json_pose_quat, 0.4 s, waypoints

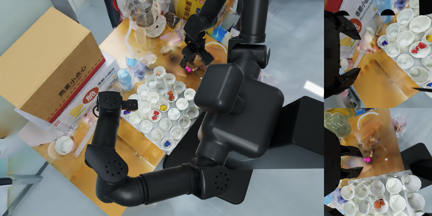R 243 -318 79, 4 -2 -100, 45 89 0, 40. L 475 166 154, 27 16 -95, -50 86 0, 108. Camera 135 281 1184, 11 -26 -96, -91 -41 0
{"right": {"position": [0.243, -0.318, 0.079], "rotation": [0.022, 0.230, 0.973, -0.005], "gripper": 0.040}, "left": {"position": [0.475, 0.166, 0.154], "rotation": [0.152, -0.257, 0.954, 0.042], "gripper": 0.108}}

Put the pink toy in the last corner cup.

{"right": {"position": [0.219, -0.321, 0.072], "rotation": [-0.002, 0.261, 0.965, -0.001], "gripper": 0.041}}
